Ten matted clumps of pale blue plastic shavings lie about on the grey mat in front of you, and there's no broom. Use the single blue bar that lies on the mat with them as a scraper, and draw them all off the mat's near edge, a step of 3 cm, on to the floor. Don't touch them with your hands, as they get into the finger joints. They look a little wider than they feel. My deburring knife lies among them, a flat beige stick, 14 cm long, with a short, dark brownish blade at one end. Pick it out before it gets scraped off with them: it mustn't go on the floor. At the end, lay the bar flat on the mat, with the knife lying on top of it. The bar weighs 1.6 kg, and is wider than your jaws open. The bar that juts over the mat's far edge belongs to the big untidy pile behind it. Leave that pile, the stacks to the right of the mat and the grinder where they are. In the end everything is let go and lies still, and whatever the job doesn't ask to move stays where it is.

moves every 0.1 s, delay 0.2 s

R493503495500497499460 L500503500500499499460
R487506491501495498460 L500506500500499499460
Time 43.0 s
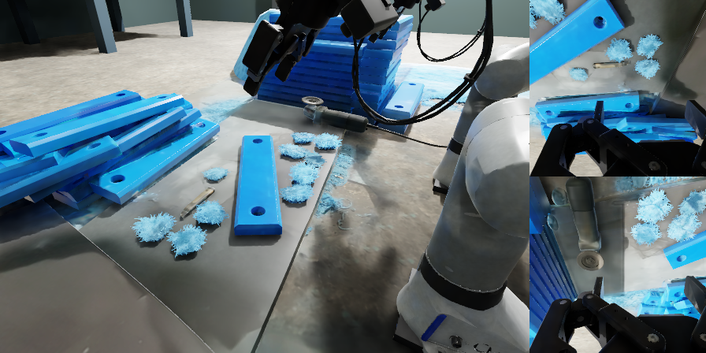C532 R580539504461589523447498415088e698491414 L495536368460588526446501416088e628492299

R472513482501491496461 L499511500500498498460
R463517477502488495471 L499514500500497497460
R452522469501483493480 L498519500500496496460
R448522467501481493490 L498521501500495496460
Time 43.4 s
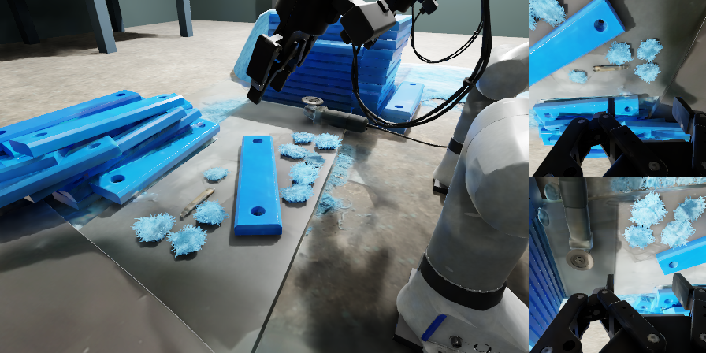C532 R571544497463591520458503409057e695486420 L495540368462589525449502414056e627491300

R446523466501481493500 L498526501499494495460
R447523467501481494500 L499529501499494494463
R448523467501481494500 L498531501499494494473
R448522467500481495500 L498533501499493494483
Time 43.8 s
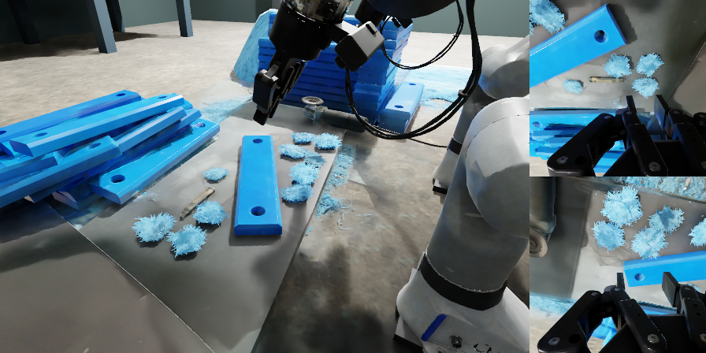C532 R550554483468594513486508401047e681474433 L495550368468592521456505410017e624487303

R447523466500481495500 L498534501499492493492
R447523466500480495500 L498534501498492493500
R447523466500480495500 L497533501498493494500
R446522466499480496500 L498533501498493494500
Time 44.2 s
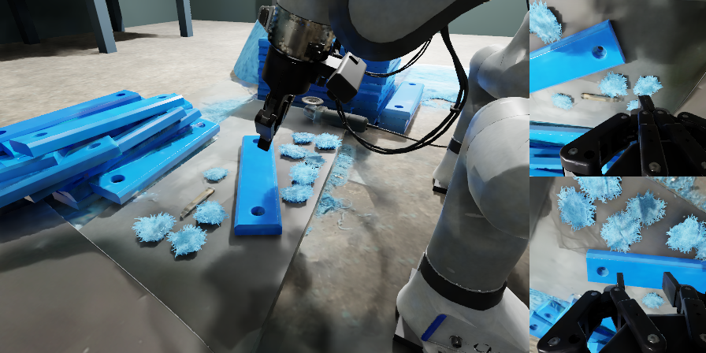C532 R530564469473596505516510402047e658466443 L495564368476596516467508406000e617480309

R447523466498480496500 L498534500499492494500
R447523466498480496500 L498533500498492494500
R447523466498480497500 L498533501498493495500
R447522465498480497500 L498534501498492494500
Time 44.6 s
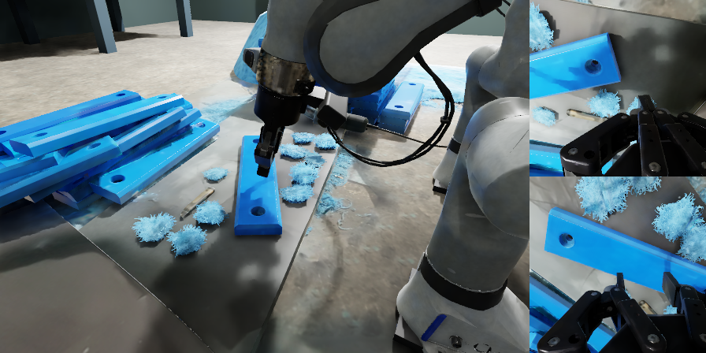C532 R508574455479598497545507411047e632467447 L495578368483598511478508403000e607472316

R448523466498480498500 L497534501497492494500
R447523466498480498500 L497534501497493494500
R447525466497481498500 L497531502497493495500
R448526466497482498500 L498529500498493495500
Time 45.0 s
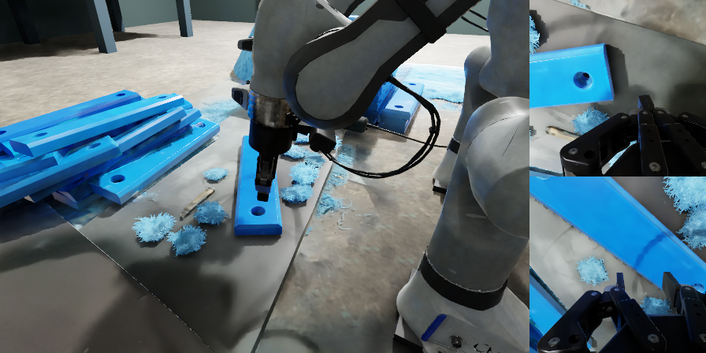C532 R487584440484598490569504428047e608475448 L494593368491599506489505401000e593467323

R450530466497484499500 L498525501498494496500
R453534467498486499500 L497522501498495497500
R460535472499490499500 L498518501498496498500
R465533477500493500500 L498515501498496498500
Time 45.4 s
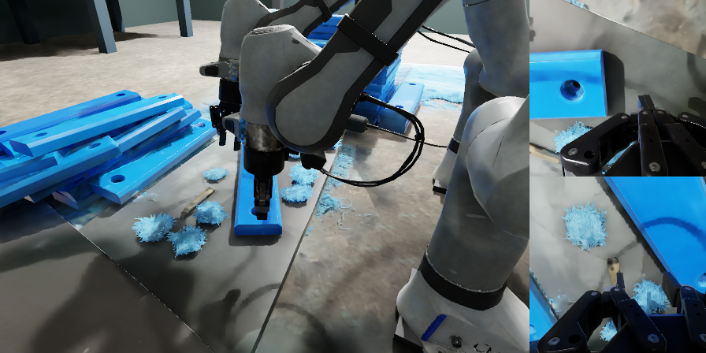C532 R468597426489598482584500446047e588491448 L494603368497600503499502400000e580465330

R477523485500496500500 L498510500499497499500
R485515489 L498507500499499499500
R494505496 L499503500
R498500499
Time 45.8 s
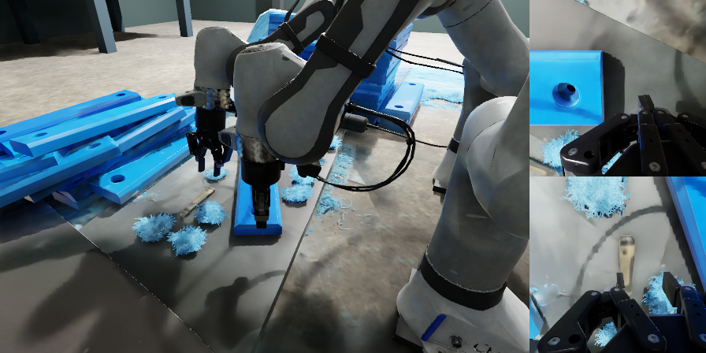C532 R458608419490598481588499452047e577505446 L494608368500600501503501400000e574464333

hold
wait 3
R497508498500498500500
R493516497
R489528495500498500500
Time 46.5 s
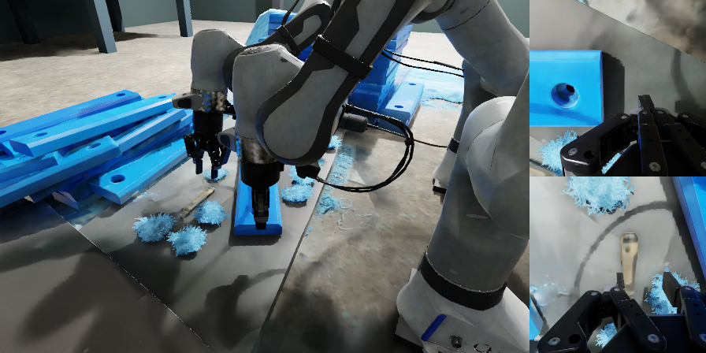C532 R457609419491598481588499453047e575508445 L494608368500600501502501400000e573464334

R488534495
R491527495
R495519497
R498511499
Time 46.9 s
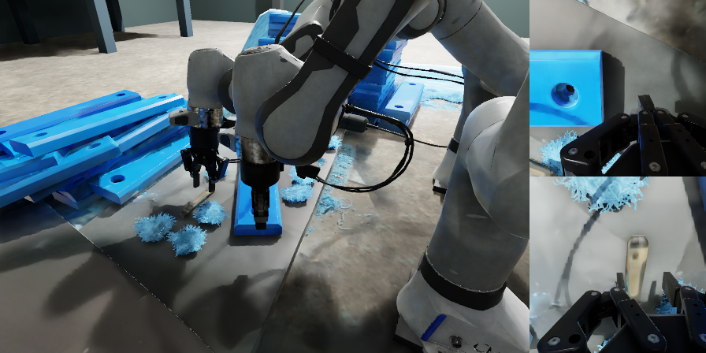C532 R454621416491598481589499454047e572516444 L494608368500600500502500400000e573464334

R498511499
R498508500
R498503500
R498499501
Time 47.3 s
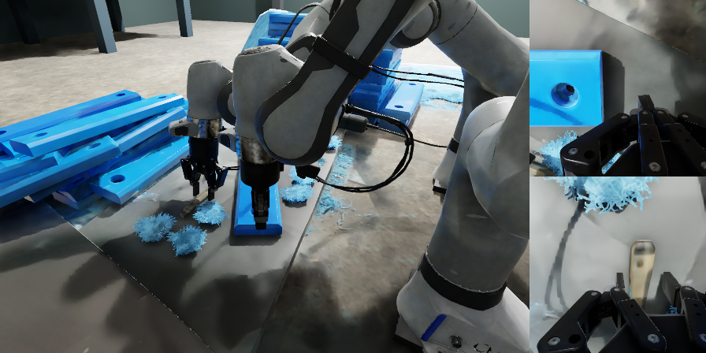C532 R453625416491598481589499454047e570519444 L494608368500600500502500400000e573464334

hold
hold
hold
hold
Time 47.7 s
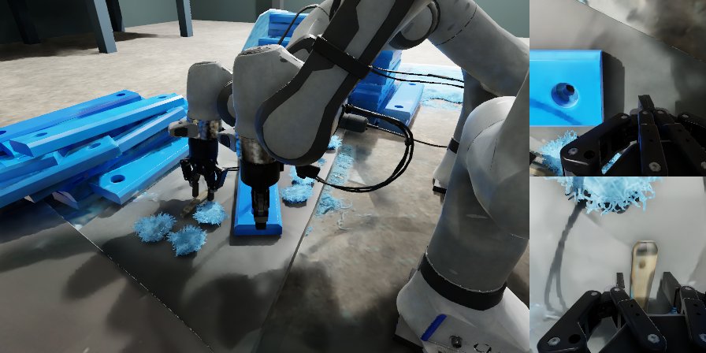C532 R453625416491598481589499454047e570520444 L494608368500600500502500400000e573464334

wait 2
R500500500500499500460
R500499500500499500460
R500499500500500500460
R500500500500500500466
R501500500500500500476
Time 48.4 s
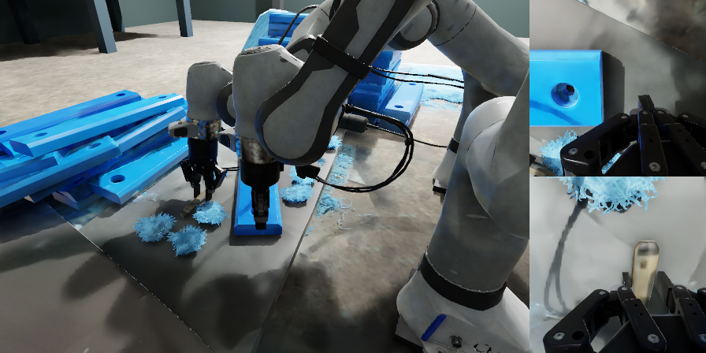C532 R453625416491598481589499455025e570520444 L494608368500600500502500400000e573464334

R501500500500500500476
R501490500500500500476
R501480500
R501461500
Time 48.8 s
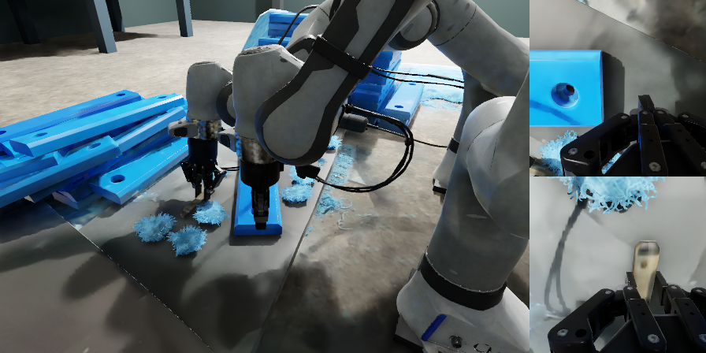C532 R453625416491598481589500455025e571518444 L494608368500600500502500400000e573464334

R502451501
R504458509500501500490
R506471517500502500490
R509490534500505500490
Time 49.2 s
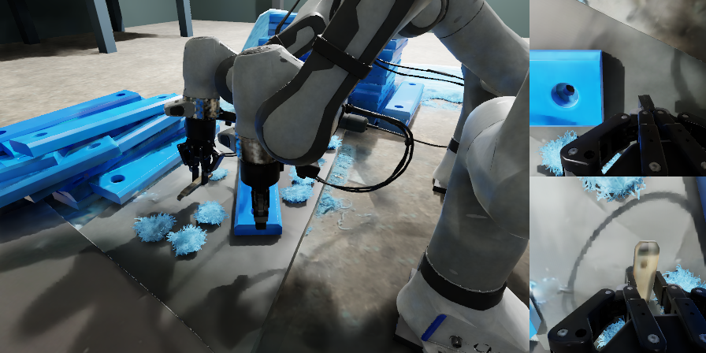C532 R453607417491598482589500454025e574511445 L494608368500600500502500400000e573464334

R512496545499507500490
R516499560499509500490
R518500565500510500490
R519500567500510500490
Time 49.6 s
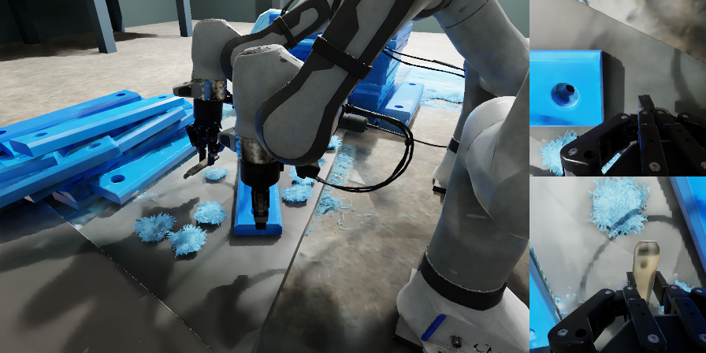C532 R457604436490598483584499446025e578504451 L494608368500600500502500400000e573464334

R518501565500509500490
R518500566500509501490
R517500567500510501490
R518501565499510501490
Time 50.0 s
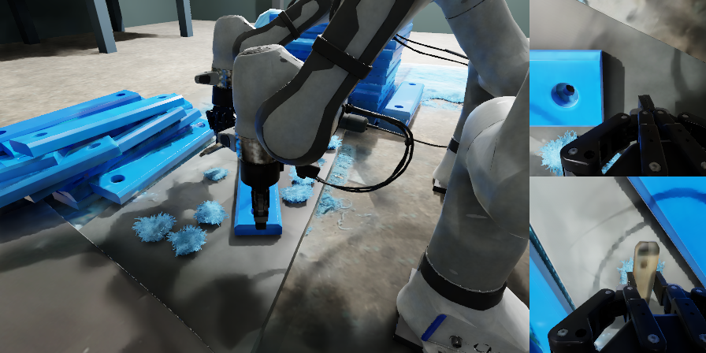C532 R465605465488598486575500434025e583498460 L494608368500600500502500400000e573464334

R517501565499510500490
R517501566500510500490
R516500566500509500490
R516500565499509501490
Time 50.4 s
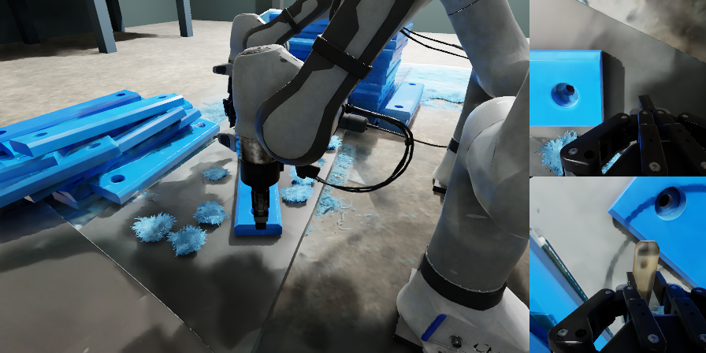C532 R472606493486598488564500423025e587496469 L494608368500600500502500400000e573464334

R516500566499510501490
R516501567499510501490
R515501566500509500490
R513501560499508501490
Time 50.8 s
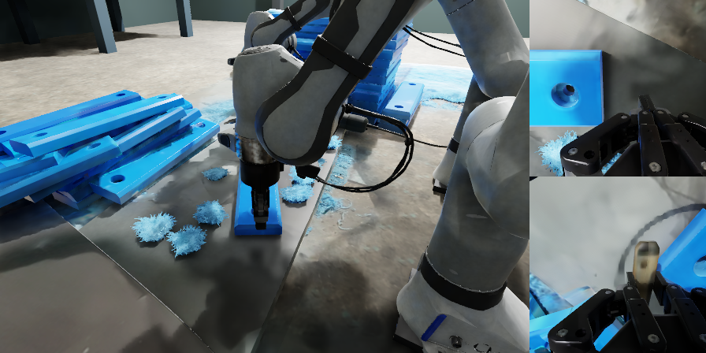C532 R480606521483598490552500414025e589498478 L494608368500600500502500400000e573464334

R511501554499508501490
R507508537499506501490
R504515525500504500490
R500529509
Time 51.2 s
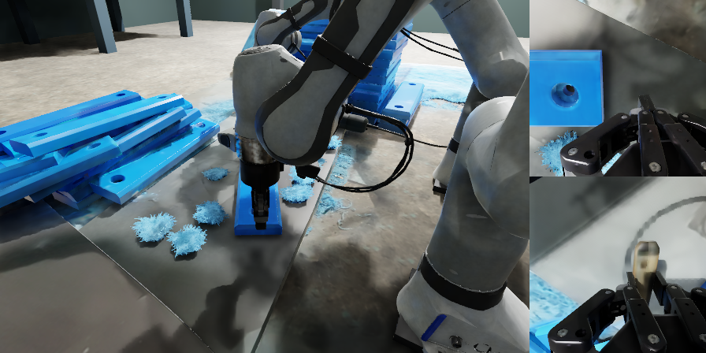C532 R485607544481598491541500409025e590503485 L494608368500600500502500400000e573464334

R498536504
R498531501
R497521501
R498509501
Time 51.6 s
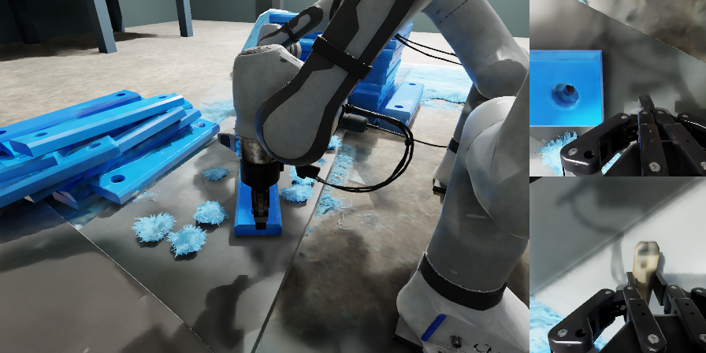C532 R486621546482598492540500408025e588509488 L494608368500600500502500400000e573464334

R499507500
R499504500
hold
R498498501
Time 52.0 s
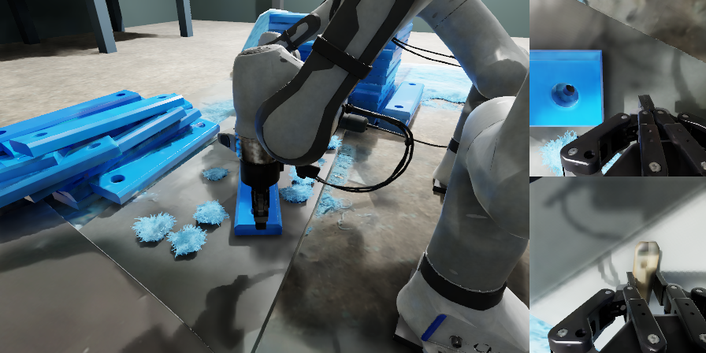C532 R486625546482598492540500408025e587512489 L494608368500600500502500400000e573464334

R499498500
hold
hold
hold
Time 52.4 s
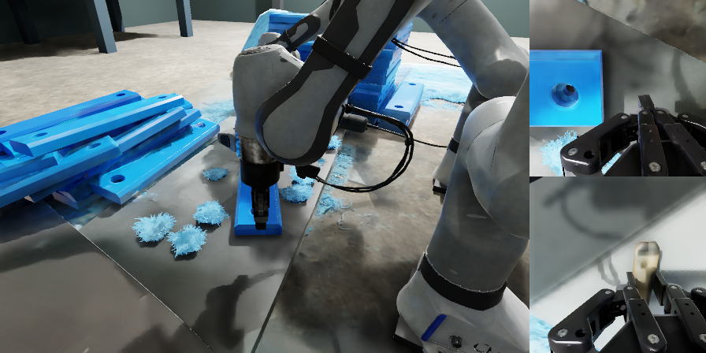C532 R485625547481598492540500408025e587512489 L494608368500600500502500400000e573464334

hold
R500500500500500500518
R500500500500500500518
R500500500500500500518
R500500500500500500510
R500491500 L500500502
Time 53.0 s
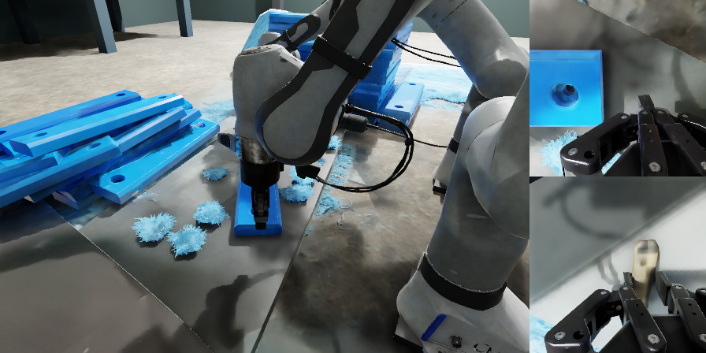C532 R485624547481598492540500408041e587511489 L494608368500600500502500400000e573464334

R500483500500500499500 L500500505
R501467499501500497500 L499500509
R502460498502501495500 L499500513
R502464489502503495500 L499500517
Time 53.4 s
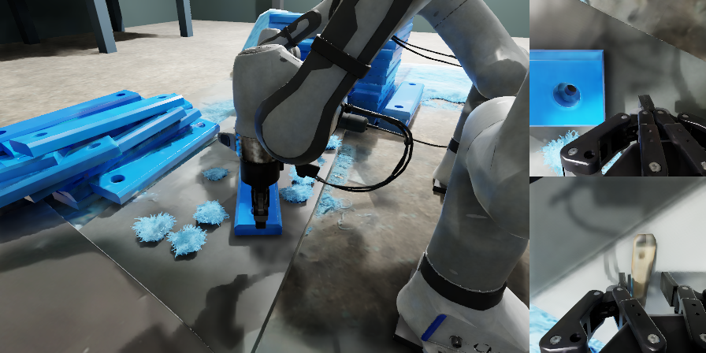C532 R485618546482598492540499408043e588508488 L493608370500600500502500400000e572464334

R502474481502504495500 L500499519
R504491468502506495500 L500499523
R505498458502509495500 L499499525
R506502445502512495500 L499500527
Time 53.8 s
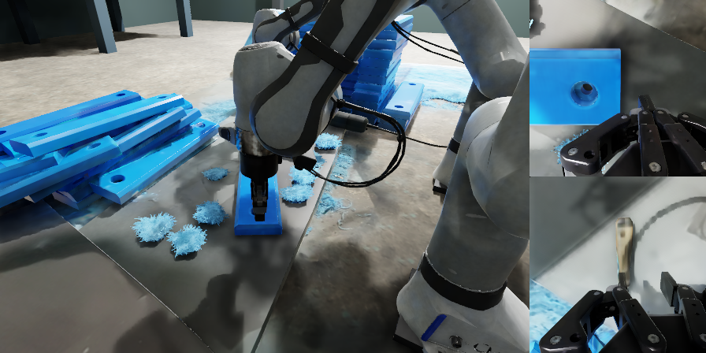C532 R486606539488599494535498406043e589501481 L493608377499600500502500400000e569465337

R506503440502513495500 L499500526
R507504437502513495500 L499499522
R506505440503513495500 L499499519
R506504448503511496500 L499499515
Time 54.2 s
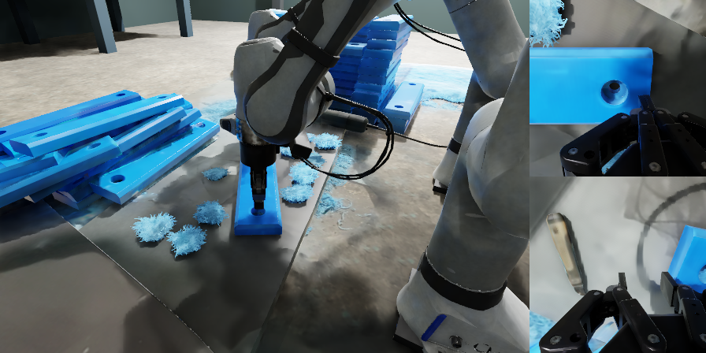C532 R488607513495600496518497402043e590493470 L492608387499600500502500400000e566465340

R505503454503510496500 L500500514
R504502470502508498500 L500499510
R503502481502505498500 L500499507
R501501494 L500500503
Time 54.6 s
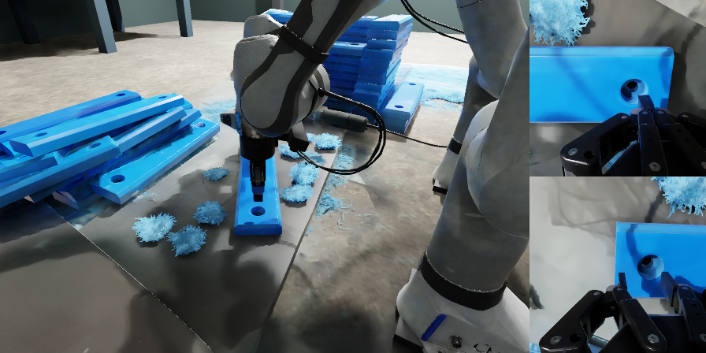C532 R490608493500600499503499400043e591489462 L492608393500600500502500400000e564466341

hold
R500499502
R500499502
hold
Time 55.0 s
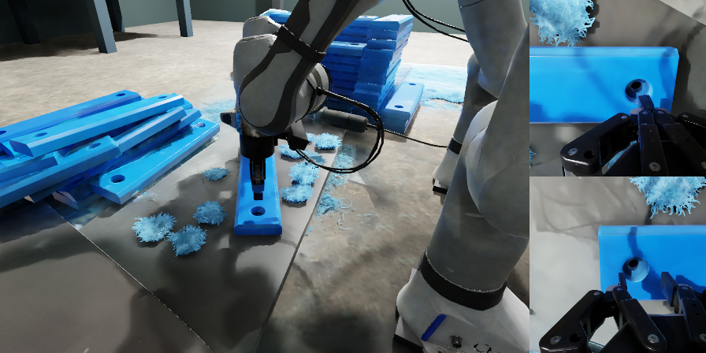C532 R490608491500600500502500400043e591488460 L492608393500600500502500400000e564466342

hold
hold
hold
hold
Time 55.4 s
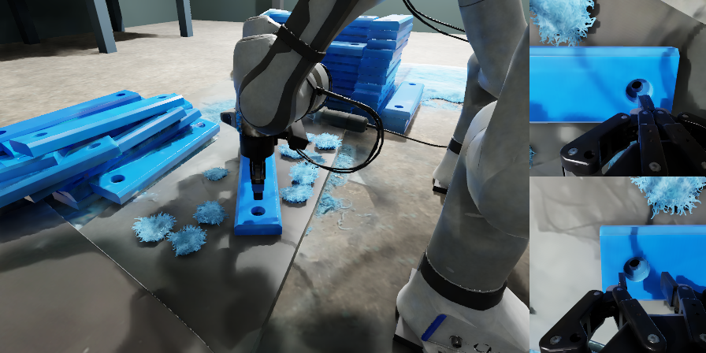C532 R490608491501600500501500400043e591488460 L492608393500600500502500400000e563466342

hold
R499509501500500500460 L500508499
R497517501500499500460 L500516499
R496523502500499501461 L499523500
R495522501500500501471 L498522500
R498519500499500501480 L498519500
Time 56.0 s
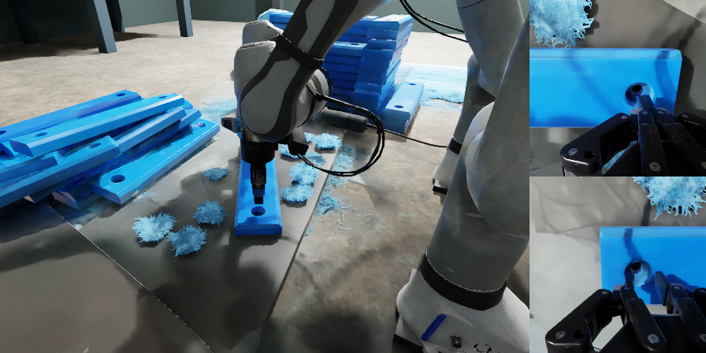C532 R490614492501600500502500400021e589490460 L492613393500600501502501400000e560467344

R498518499499500500489 L498518500
R499514500 L499513500
R498509500 L499509500
R499505499 L499504500
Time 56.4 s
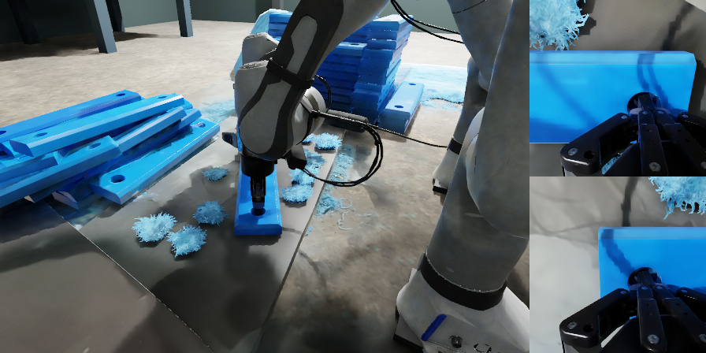C532 R489621492501600500502500400000e586494461 L492621393500600501502501400000e554469347

R499506499 L499505500
R499505500 L499504500
R499504500 L499503500
R499504500 L499503500
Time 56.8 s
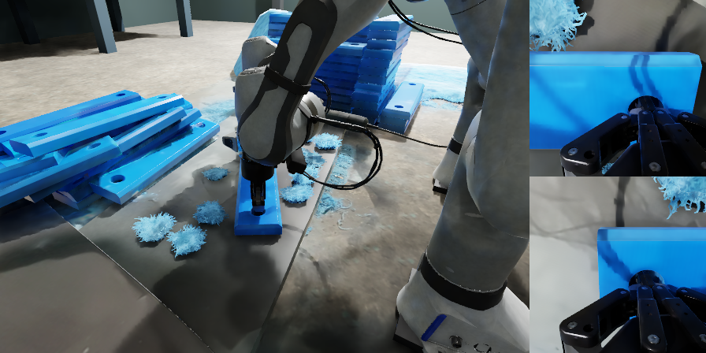C532 R489622492501600500502500400000e586495461 L492621393500600501502501400000e552469348

R499504500 L499503500
R499504500 L499503500
R499504500 L499503500
R499504500 L499503500
R499504500 L499503500
R499504500 L499503500
R499504500 L499503500
R499504500 L499503500
R499504500 L499503500
R499504500 L499503500
R499503500500500501522 L499502500500500500522
R499502500500500501522 L499501500500500500522
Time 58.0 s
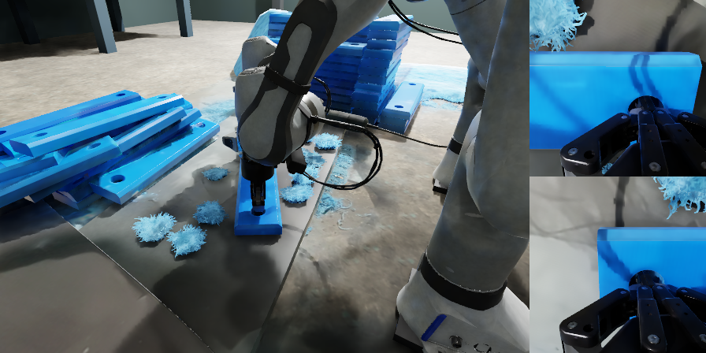C532 R489622492501600500502500400000e586495461 L492622393500600501502501400000e552469348

R499502500500500501519 L499501500500500500520
R499502501500500501515 L500502500500500500514
R499501501500500501515 L500501500500500500514
R499501501500500501514 L500501500500500500514
